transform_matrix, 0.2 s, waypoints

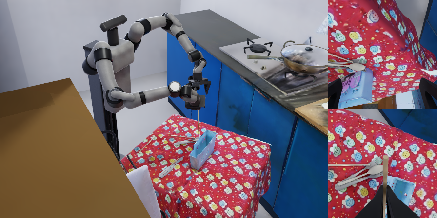R 491 72 256, -7 55 -83, 91 37 17, 3. L 374 305 184, 30 -21 -93, 57 82 0, 89. Camera 1190 -1269 1278, -47 68 -56, 82 57 0
right matrix: -0.401 0.914 -0.068 0.491 0.748 0.369 0.551 0.072 0.529 0.170 -0.832 0.256; gripper: 0.003
left matrix: -0.766 0.567 0.304 0.374 0.527 0.824 -0.208 0.305 -0.369 0.001 -0.930 0.184; gripper: 0.089

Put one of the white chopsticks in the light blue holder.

right matrix: -0.193 0.980 -0.055 0.534 0.737 0.182 0.651 0.084 0.647 0.085 -0.757 0.264; gripper: 0.000
left matrix: -0.766 0.567 0.304 0.374 0.527 0.824 -0.208 0.305 -0.368 0.001 -0.930 0.185
